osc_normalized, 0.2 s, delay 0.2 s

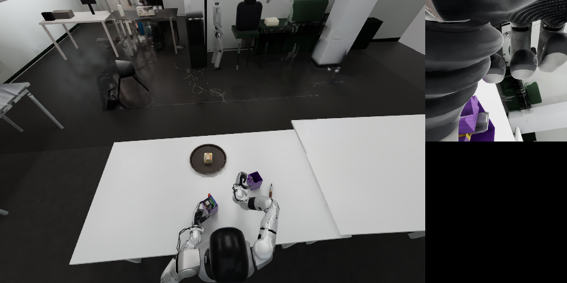R 395 -178 118, 25 -85 -47, -96 -29 1, 80, tips -15 -56 134, -16 -154 126, 4 -79 86, 19 -84 84, 33 -87 74. L 260 74 61, 50 -83 -26, 85 52 0, 69, tips -18 58 138, -20 142 132, -1 79 85, 14 83 83, 28 83 77. Camera -73 42 1062, 64 -2 -77, -6 -100 -2

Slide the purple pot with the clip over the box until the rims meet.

[-0.002, 0.006, -0.119, -0.182, -0.050, -0.003, -0.85, 0.000, 0.000, 0.000, 0.000, 0.000, 0.000, 0.000, 0.000, 0.000, 0.000, 0.000, 0.000, 0.000, 0.000, 0.000, 0.000, 0.000, 0.000, 0.000, 0.000, 0.000, 0.38, 0.000, 0.000, 0.000, 0.000, 0.000, 0.000, 0.000, 0.000, 0.000, 0.000, 0.000, 0.000, 0.000, 0.000, 0.000]
